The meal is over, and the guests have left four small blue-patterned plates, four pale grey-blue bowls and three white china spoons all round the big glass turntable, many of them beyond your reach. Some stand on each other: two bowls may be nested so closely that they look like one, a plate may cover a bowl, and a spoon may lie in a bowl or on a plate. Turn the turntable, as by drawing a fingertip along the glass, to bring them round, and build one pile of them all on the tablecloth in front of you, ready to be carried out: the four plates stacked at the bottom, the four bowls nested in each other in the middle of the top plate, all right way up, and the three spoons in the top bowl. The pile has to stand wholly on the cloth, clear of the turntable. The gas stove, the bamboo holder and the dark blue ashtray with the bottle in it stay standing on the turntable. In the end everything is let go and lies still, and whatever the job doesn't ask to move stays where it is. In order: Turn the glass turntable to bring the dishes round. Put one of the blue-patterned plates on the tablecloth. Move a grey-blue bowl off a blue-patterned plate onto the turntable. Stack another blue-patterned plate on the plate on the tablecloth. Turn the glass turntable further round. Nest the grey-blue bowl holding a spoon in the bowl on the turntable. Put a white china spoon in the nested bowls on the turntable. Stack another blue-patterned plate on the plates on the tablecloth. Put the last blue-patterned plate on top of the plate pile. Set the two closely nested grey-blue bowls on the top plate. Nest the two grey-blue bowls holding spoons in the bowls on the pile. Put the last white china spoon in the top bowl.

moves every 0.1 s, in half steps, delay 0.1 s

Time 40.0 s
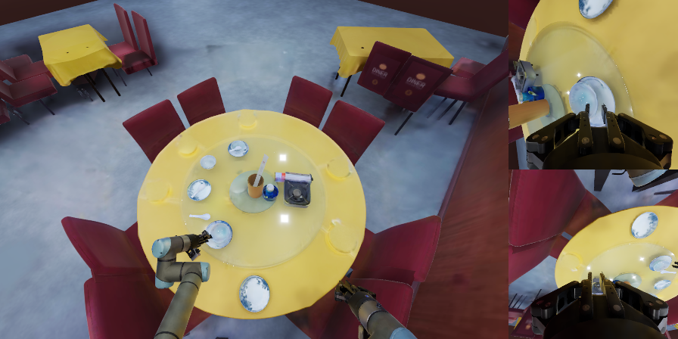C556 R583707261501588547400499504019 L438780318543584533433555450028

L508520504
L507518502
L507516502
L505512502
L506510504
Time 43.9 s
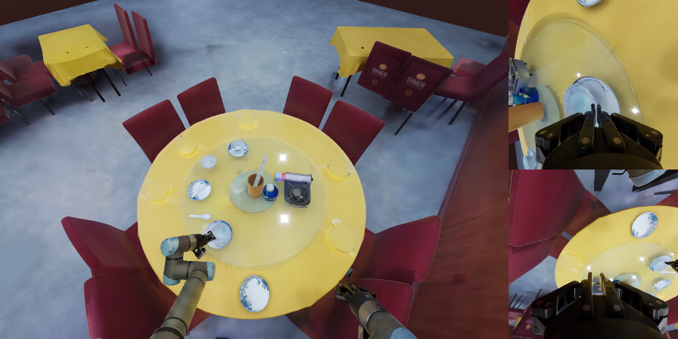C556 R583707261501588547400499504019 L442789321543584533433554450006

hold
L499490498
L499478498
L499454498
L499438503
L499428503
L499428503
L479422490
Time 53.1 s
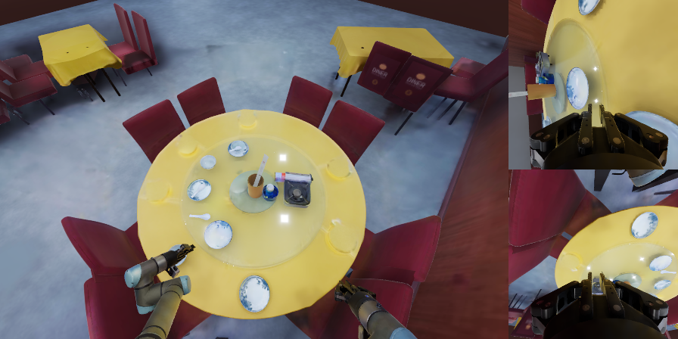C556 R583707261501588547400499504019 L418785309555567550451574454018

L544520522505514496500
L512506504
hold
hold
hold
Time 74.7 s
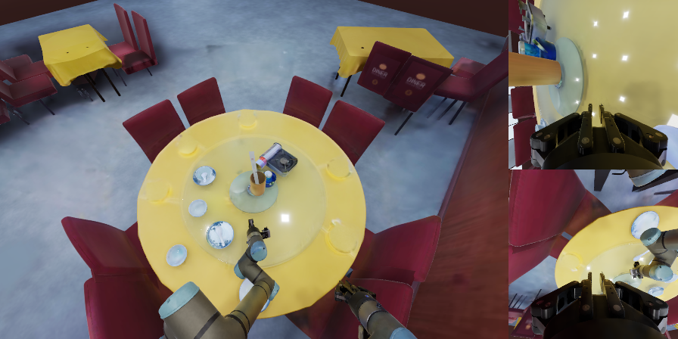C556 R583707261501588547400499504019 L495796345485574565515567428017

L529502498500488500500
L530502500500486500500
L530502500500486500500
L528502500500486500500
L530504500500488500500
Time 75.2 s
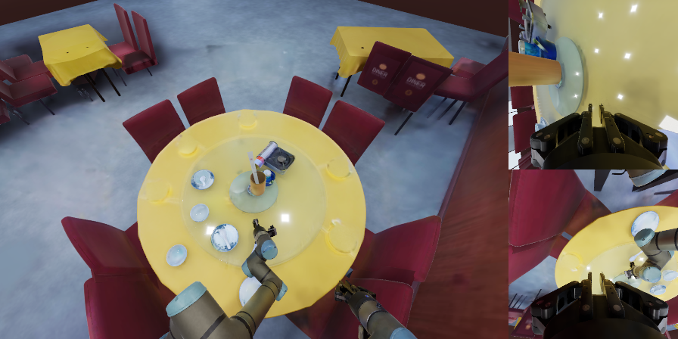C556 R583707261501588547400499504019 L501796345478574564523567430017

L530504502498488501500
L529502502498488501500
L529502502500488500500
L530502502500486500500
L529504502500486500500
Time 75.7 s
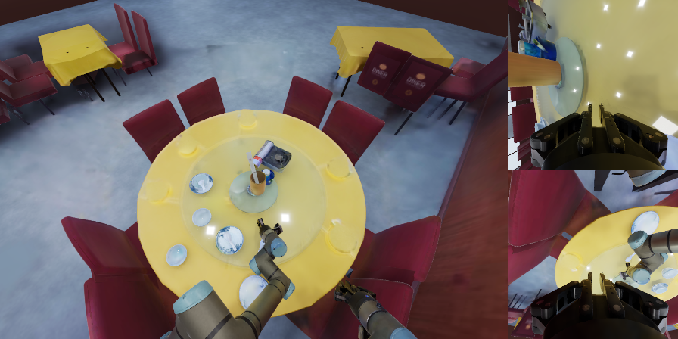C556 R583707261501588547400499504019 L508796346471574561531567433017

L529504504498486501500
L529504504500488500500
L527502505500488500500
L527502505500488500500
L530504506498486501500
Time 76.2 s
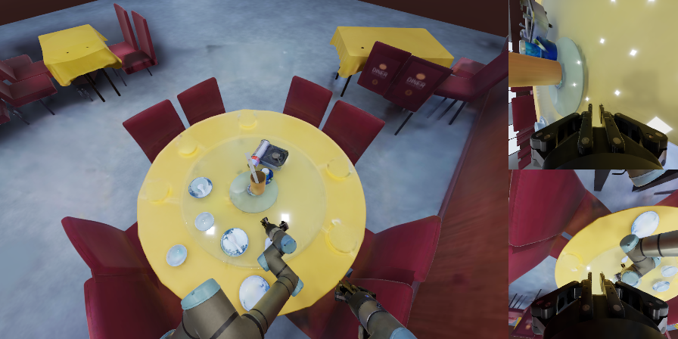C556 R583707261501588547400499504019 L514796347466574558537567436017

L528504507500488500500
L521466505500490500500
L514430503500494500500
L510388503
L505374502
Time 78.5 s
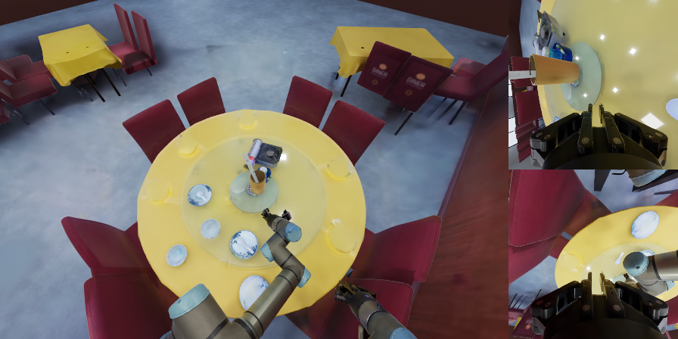C556 R583707261501588547400499504019 L512775352465577553540564434017

L405484532487522494500
L399480533490528495500
L395476532492530496500
L394470530494532496500
L393466526499532496500
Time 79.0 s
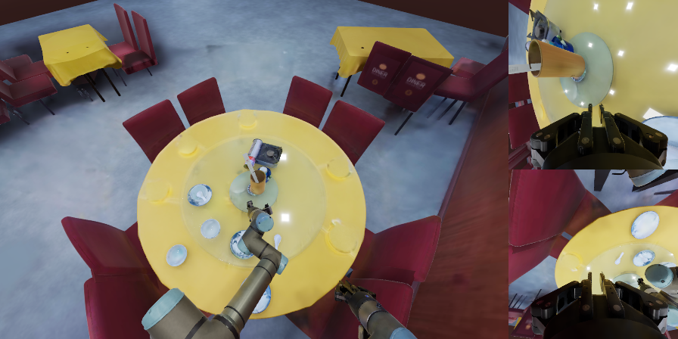C556 R583707261501588547400499504019 L490771359478583552527556422017

L395462521501532497500
L402462517504532499500
L411460513506530500500
L421464510509526501500
L434468505508522504500
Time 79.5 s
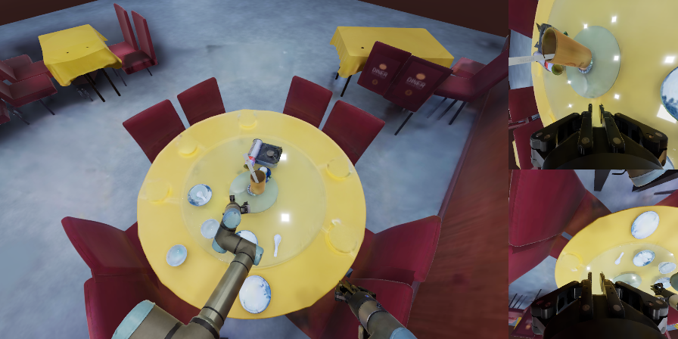C556 R583707261501588547400499504019 L466762364493581558507558419017

L450476503505516502500
L470484500503510503500
L487492500
L497498499
hold
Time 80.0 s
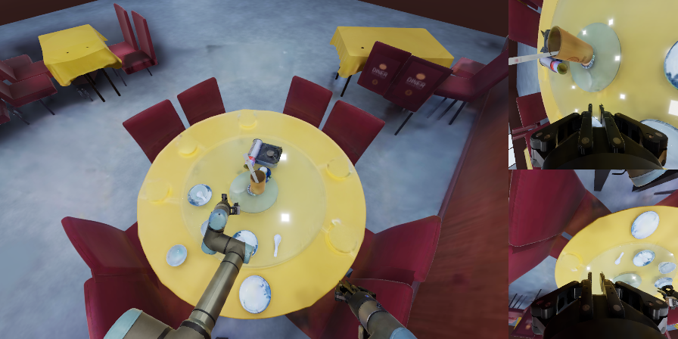C556 R583707261501588547400499504019 L459759364496580561500561420017

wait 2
L494502502500502500500
L482510509496506501500
L461524521492514503500
L440538533488522502500
L417546541486528503500
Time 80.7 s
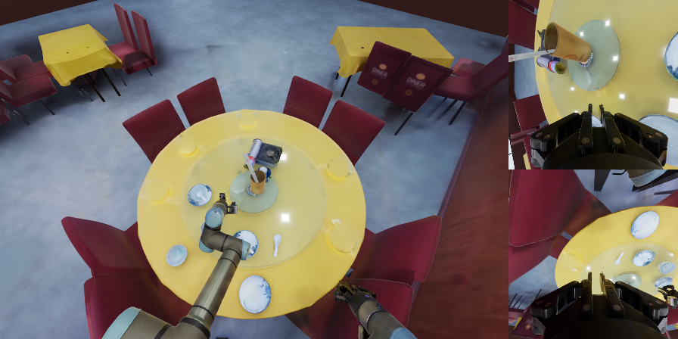C556 R583707261501588547400499504019 L453762367500582558493558419017

L401550543486532503500
L387554541488534502500
L375556537489536500500
L369554533492538496500
L367548527496536495500
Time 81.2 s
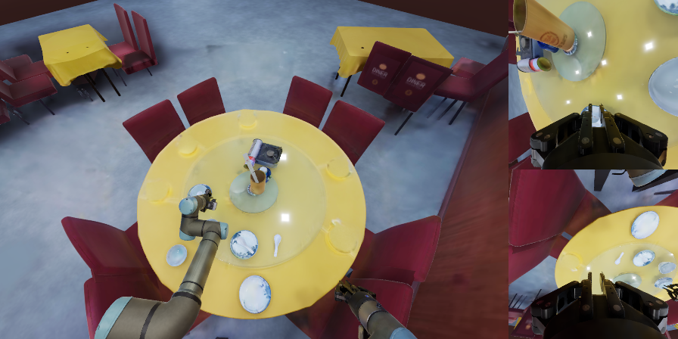C556 R583707261501588547400499504019 L427774376514586548470550419017

L373544519500534494500
L381536512504530494500
L398530505504526494500
L420522504505518496500
L451514501503510497500
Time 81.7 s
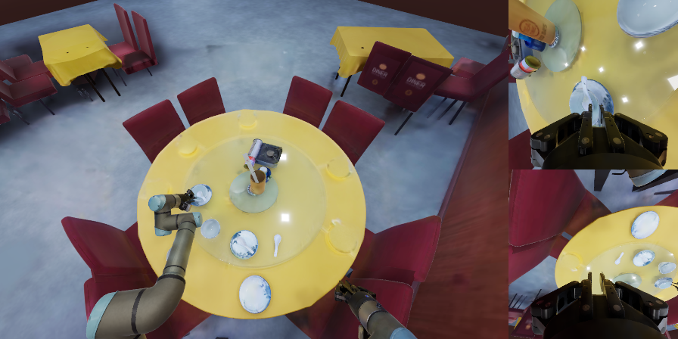C556 R583707261501588547400499504019 L404781379527585546456553427017

L479508501
L496502501
hold
hold
hold
L505508502500502500511
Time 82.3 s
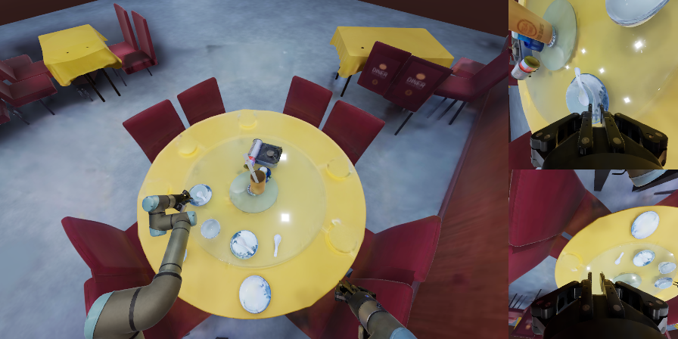C556 R583707261501588547400499504019 L399782379529584546455554430017

L510512505500502500511
L513516506500502500510
L513512506
L508510505
L506510504
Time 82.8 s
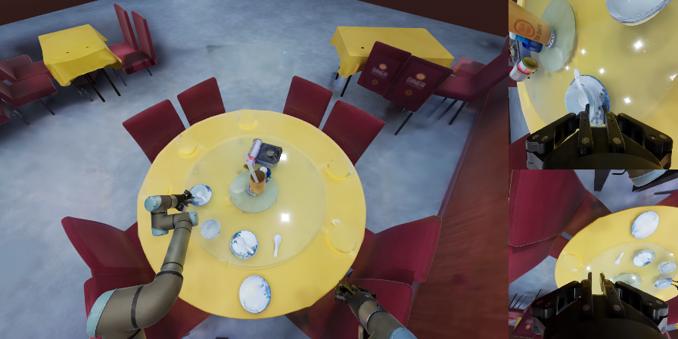C556 R583707261501588547400499504019 L401784380530584546454554430028

L504510505
L504512505
L504510505
L504510505
L504508505
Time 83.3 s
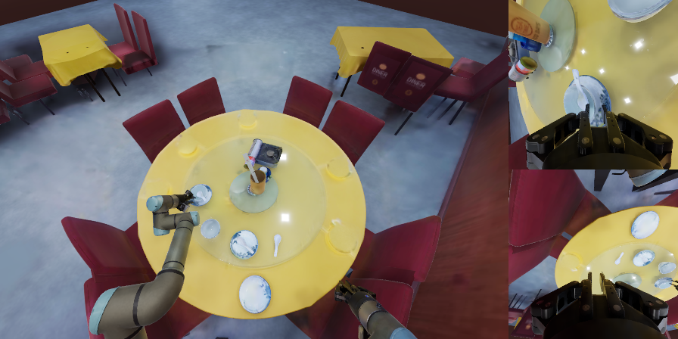C556 R583707261501588547400499504019 L402786381530584546454554430028

L504508505
L502506506
L501506504
L501506504
L503506503
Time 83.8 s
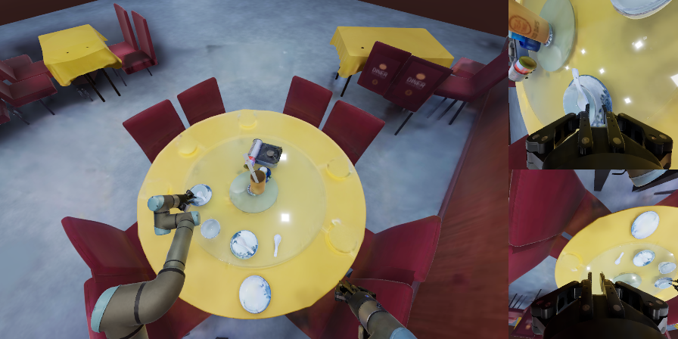C556 R583707261501588547400499504019 L403787382530584546454554430028

L503508503
L503506503
L501506502
L501506504
L501506504
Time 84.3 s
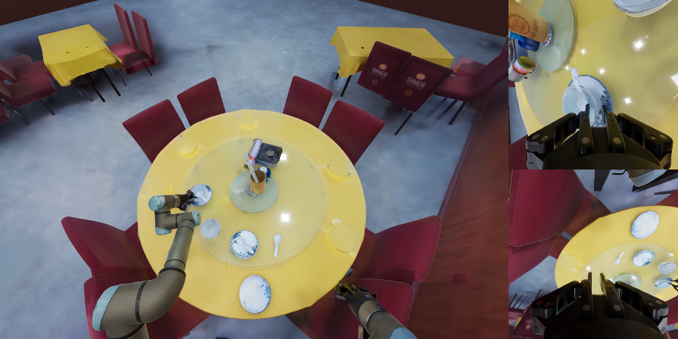C556 R583707261501588547400499504019 L403789382530584546454554430028

L501506504
L503504503
L503504501
hold
hold
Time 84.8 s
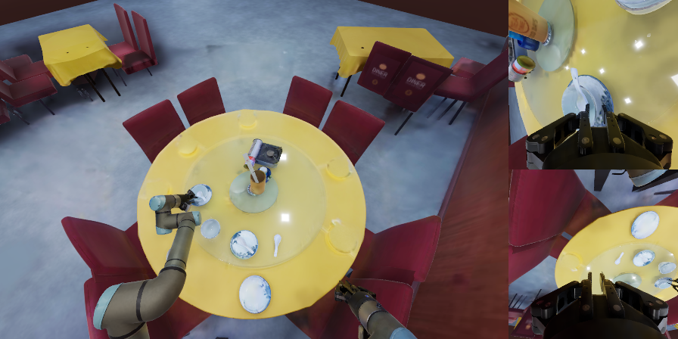C556 R583707261501588547400499504019 L403789383530584546454554430028

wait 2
L500502500498500501472
L500502500498500501472
L500500500500500500473
L501498502500500500489
L500500500500500500492
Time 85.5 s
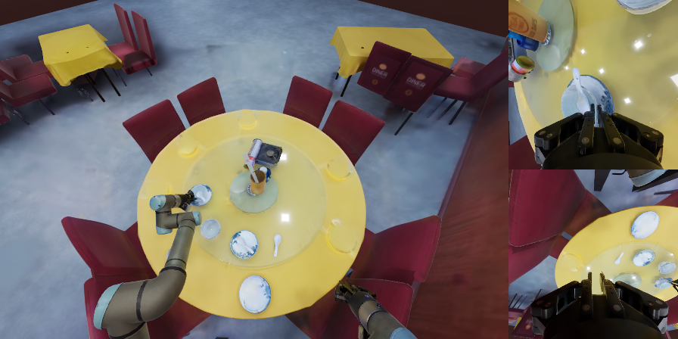C556 R583707261501588547400499504019 L404789383530584545454554430007

L497502499499500498493
L497502499500500500493
hold
hold
hold
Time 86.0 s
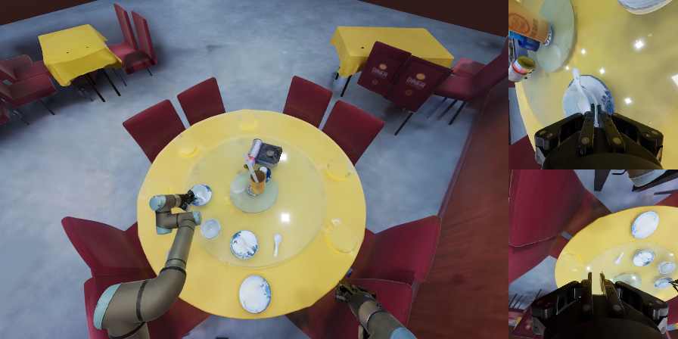C556 R583707261501588547400499504019 L404789383530584546454555430007

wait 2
L497490499
L497478499
L499456498
L500436500
L499424503
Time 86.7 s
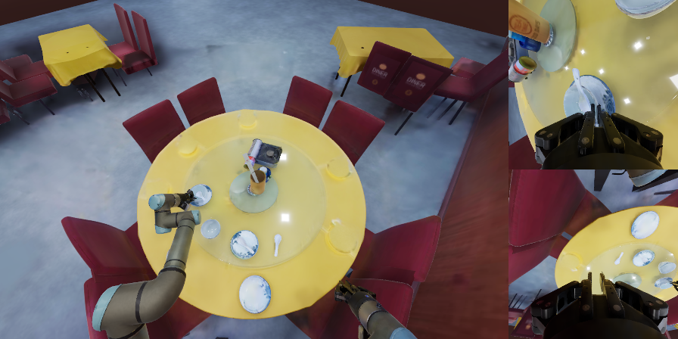C556 R583707261501588547400499504019 L404784382530584545454554429006

L499426503
L493420481
L489414457
L490440461
L496472482
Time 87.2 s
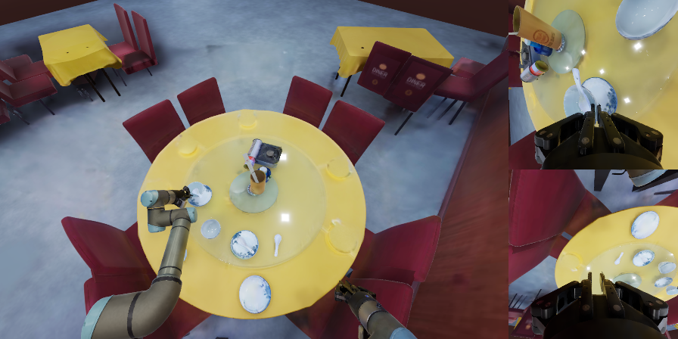C556 R583707261501588547400499504019 L402768377530584545454554430006

L498496501
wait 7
L493502488
L472510453498506501493
L445522401496514501493
L422530352496520501493
L415538309498524501493
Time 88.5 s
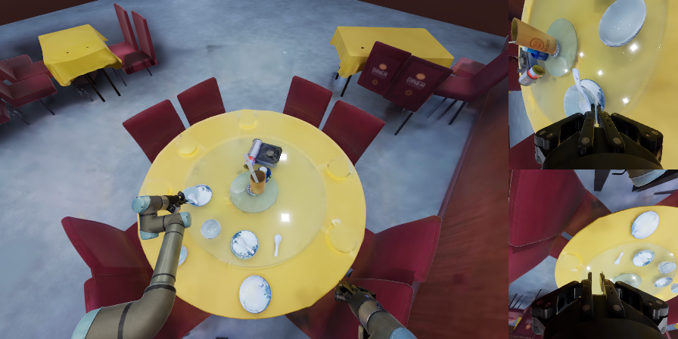C556 R583707261501588547400499504019 L396770366532585542450553431006

L420542282499526498493
L436542266503528497493
L456540263504526494493
L478536276507524495493
L493528307509520495493
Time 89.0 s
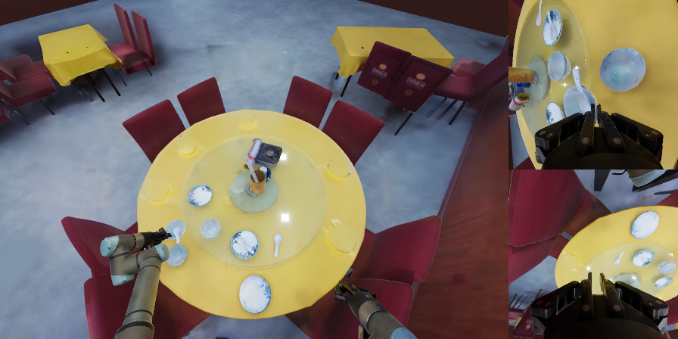C556 R583707261501588547400499504019 L381780317541584536438555443006

L505522349509514495493
L505514404505508496493
L506506457
L502500489
hold
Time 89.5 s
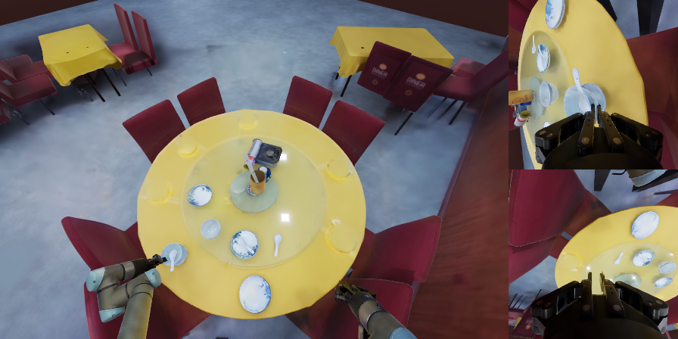C556 R583707261501588547400499504019 L381784291547581535435558451006

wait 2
L505504502
L508510505
L509512507
L505514502
L503514501
L502516499
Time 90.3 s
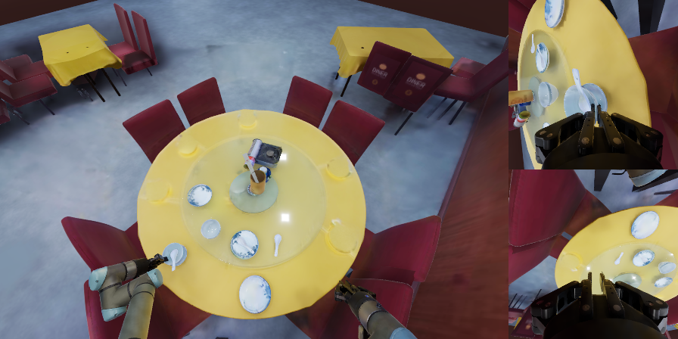C556 R583707261501588547400499504019 L382785292547581535435558451006

L500516500
L500516500
L500514500
L500512500
L502510499
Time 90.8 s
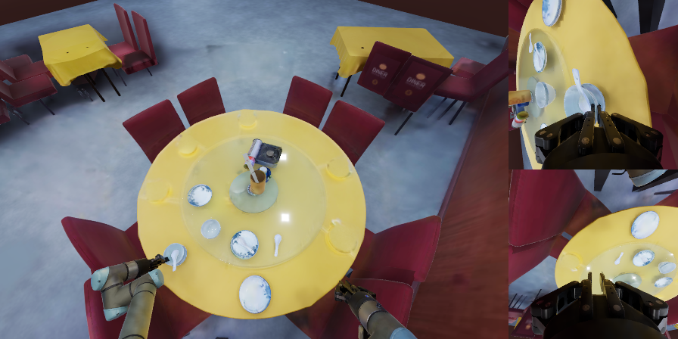C556 R583707261501588547400499504019 L382788292547581535435558451006

L500510500
L502510499
L500510500
L500508500
L500508500
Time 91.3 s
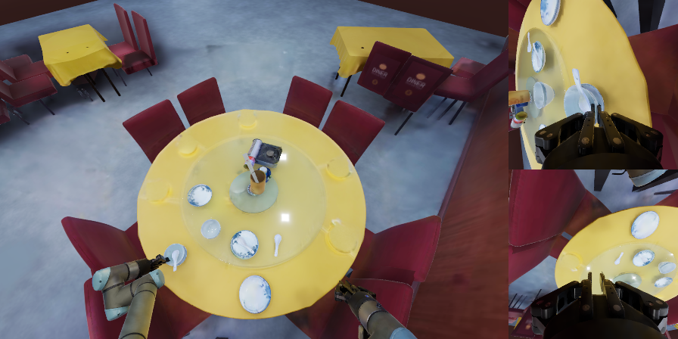C556 R583707261501588547400499504019 L382790292547581535435558451006

L500506500
L501508497
L501508497
L502508499
L500508500
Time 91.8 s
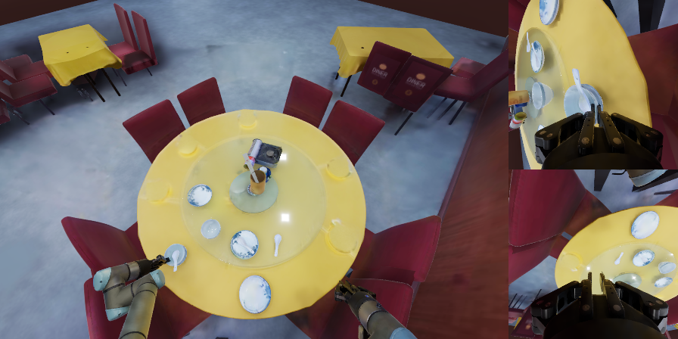C556 R583707261501588547400499504019 L382791292547581535435558451006

L500508500
L500508500
L500506500
L500504500
hold
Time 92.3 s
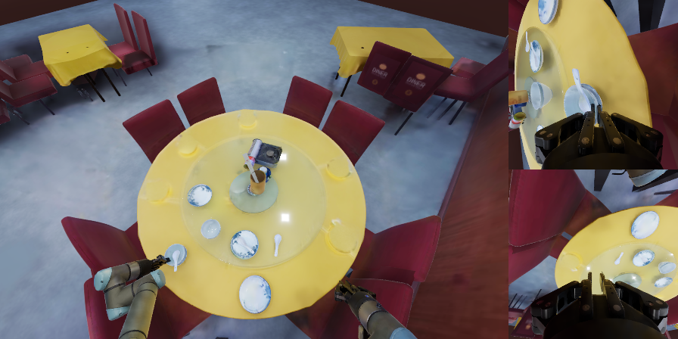C556 R583707261501588547400499504019 L382792292547581535435558451006

hold
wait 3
L500500500502500499514
L500500500502500499513
L502500499495500508513
L502504499485500518500
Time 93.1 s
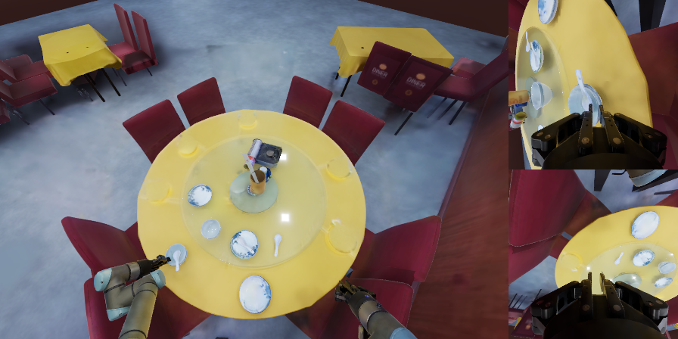C556 R583707261501588547400499504019 L382792292546581536435558451017

L502502499480500527500
L500502500480500527500
L501500502480500527500
L501500504480500527500
L501498502480500527500
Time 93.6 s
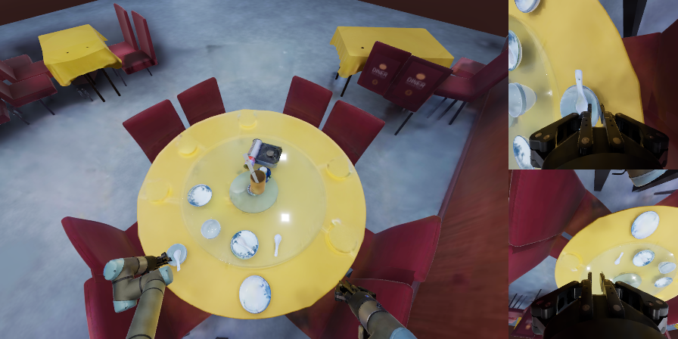C556 R583707261501588547400499504019 L383794292528594521425535443020

L501498502482500526500
L497482499489500517500
L495466498496500506500
L472430481
L454408468
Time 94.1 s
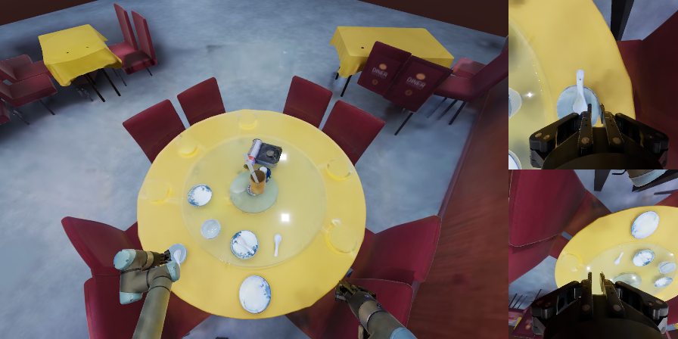C556 R583707261501588547400499504019 L382789291518598512422522441020

L439390456
L442390457
L460428472
L483466489
hold
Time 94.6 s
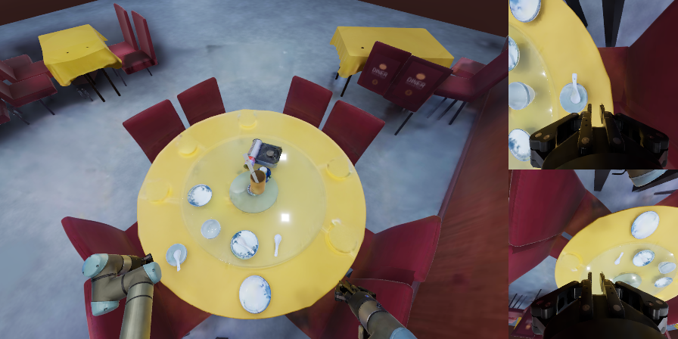C556 R583707261501588547400499504019 L371770283517598513422522441020

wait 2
L506500504
L524504519498498501500
L550508537494496500500
L578512557492494501500
L605514570490492502500
L629518580490490502500
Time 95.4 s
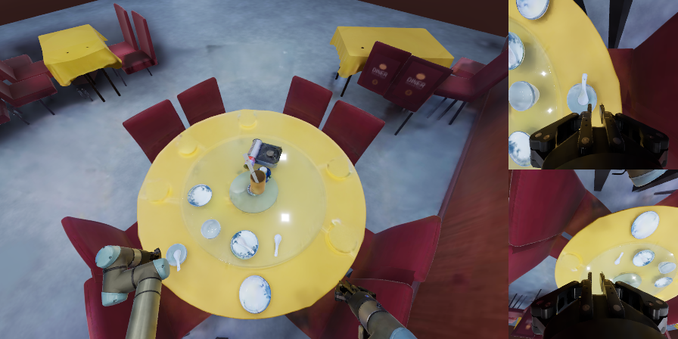C556 R583707261501588547400499504019 L381772290517598510424519438020

L654520582488490502500
L674522579488488502500
L691524573487488505500
L704526562489486506500
L711526548490486508500
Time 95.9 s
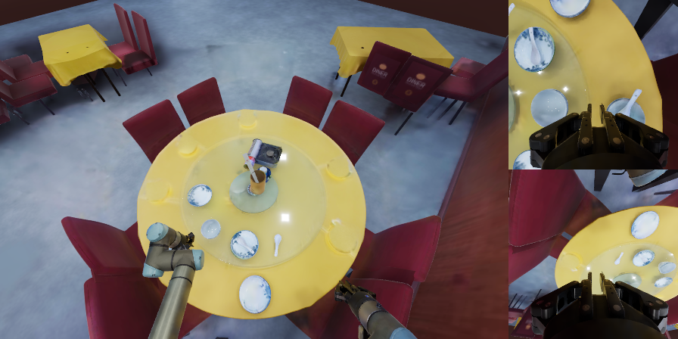C556 R583707261501588547400499504019 L423777309514599501430510430020

L713524531493486509500
L708524516493486509500
L698522500495488508500
L682522491496488508500
L660518484498490507500
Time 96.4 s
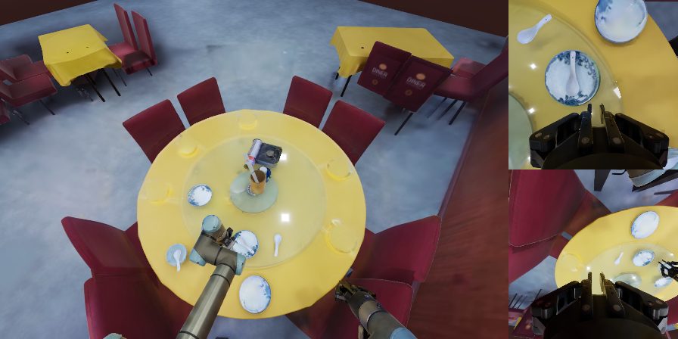C556 R583707261501588547400499504019 L465782313508600497437503423020

L631516480500492506500
L598512481499494504500
L559508487
L526502495
L506500500
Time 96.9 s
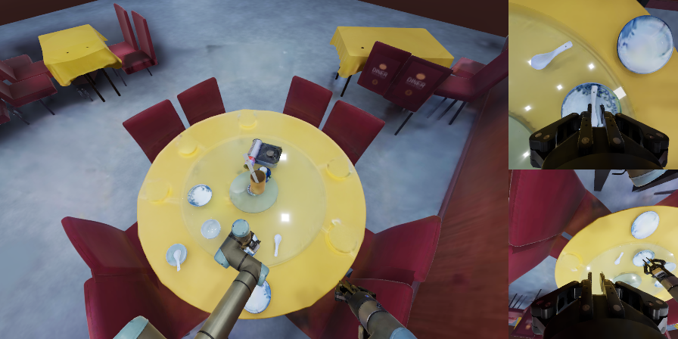C556 R583707261501588547400499504019 L490785309504600497441500420020

hold
hold
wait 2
L506506498500504500510
L509512495500510500510
L512516491501512502510
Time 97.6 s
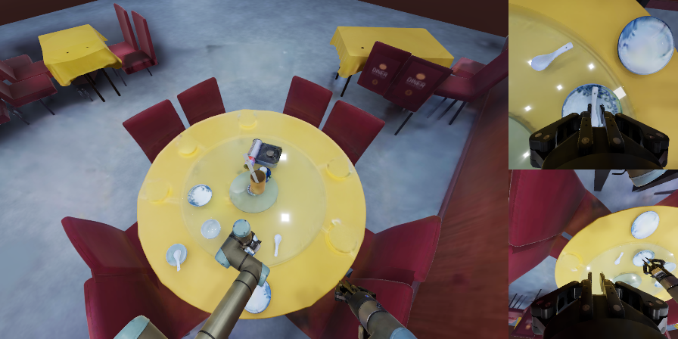C556 R583707261501588547400499504019 L491786309504600497439500421029

L510514492501512502500
L510512492500510500500
L509512495500510500500
L508512493500508500500
L507510495500508500500
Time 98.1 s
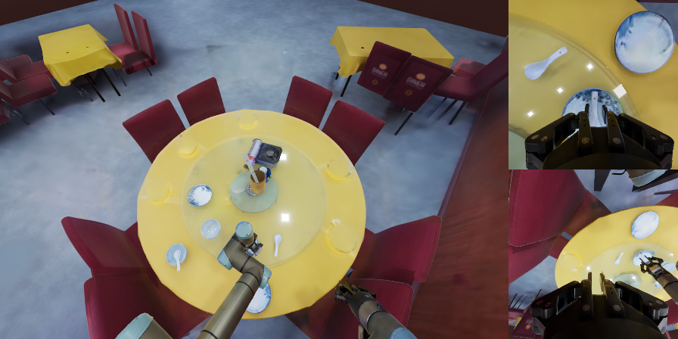C556 R583707261501588547400499504019 L493789307503600497433500426030

L505510496
L503510497
L501510497
L499510498
L499510498
